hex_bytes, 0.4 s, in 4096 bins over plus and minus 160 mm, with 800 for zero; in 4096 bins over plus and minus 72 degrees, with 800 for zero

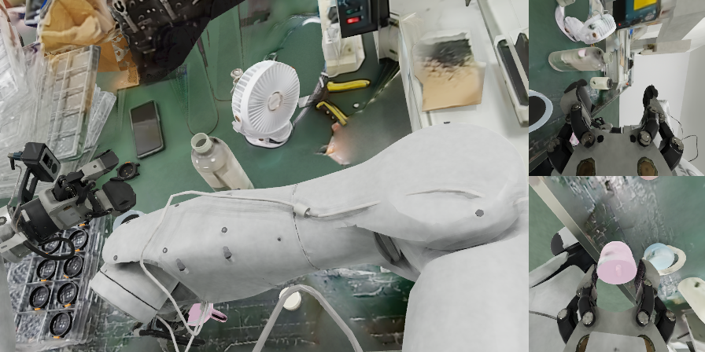R -289 637 131, -22 97 3, 51 9 86, 68. L -352 481 298, 76 26 59, 31 -95 2, 89. Camera 759, -23 85 47, 97 26 0

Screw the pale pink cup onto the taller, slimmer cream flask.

7BF8DE5B28C39B5800C606938AF7BC7AF6FC691442
